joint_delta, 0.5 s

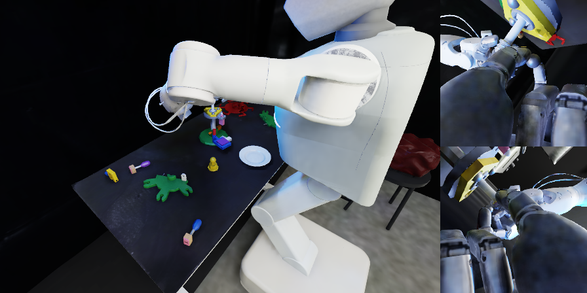R joints 71 -41 6 72 -67 6 25, 508 -43 195, -22 84 -50, -97 -25 -1, 18, tips -45 -80 199, -42 -106 198, -26 -75 100, -5 -78 93, 13 -85 83. L joints 103 -32 -39 71 -46 -5 24, 542 43 199, -17 -69 -71, 97 -25 1, 13, tips -40 85 193, -40 106 194, -25 77 99, -4 79 94, 15 84 84. Camera -80 660 622, 51 -60 -62, -77 -64 0

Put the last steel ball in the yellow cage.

R500500500500500500500502t500500500i500500500m500500500l500500500 L469544504473506480496487t500500500
